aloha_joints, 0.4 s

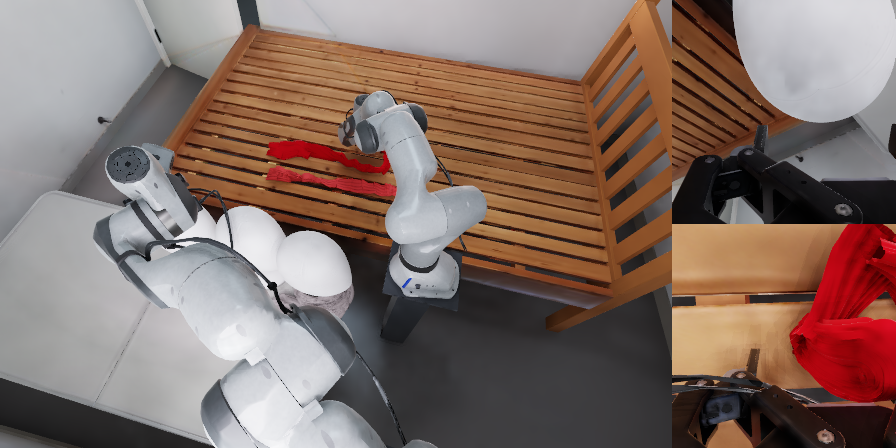R joints -58 79 -11 -67 5 157 -150, 294 -983 19, -4 -22 -97, -100 3 3, 80. L joints -32 33 -3 -76 0 139 5, 693 -180 534, 39 -30 -87, 61 79 0, 87. Camera 117 213 1290, 13 -50 -86, -97 -26 0
[-0.561, 0.584, -0.058, -1.329, -0.001, 2.430, 0.080, 1.00, -1.009, 1.386, -0.184, -1.175, 0.086, 2.738, -2.623, 0.92]

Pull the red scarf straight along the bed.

[-0.561, 0.584, -0.058, -1.329, -0.001, 2.430, 0.080, 0.99, -1.013, 1.379, -0.182, -1.185, 0.091, 2.742, -2.630, 0.91]
